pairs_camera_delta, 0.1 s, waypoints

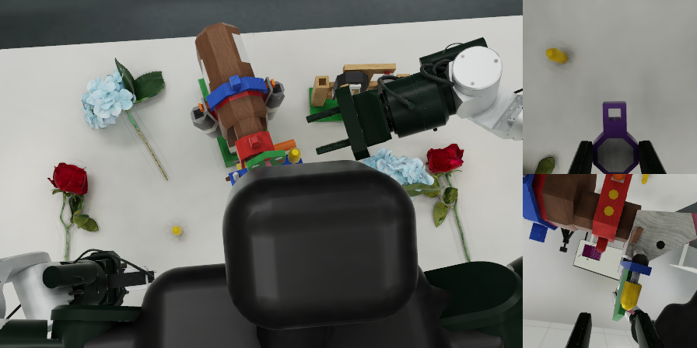R 91 -64 838, -93 28 25, 30 95 6, 40. L -288 214 1073, 29 11 95, 11 98 -15, 39. Camera 1192, 0 -22 -98

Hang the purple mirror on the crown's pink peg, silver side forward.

R: position x=-1 y=-25 z=-20 rotation rx=+19.0 ry=+0.0 rz=+1.0 grip=+1 | L: position x=+28 y=-49 z=-33 rotation rx=+6.2 ry=+2.6 rz=+0.5 grip=-39
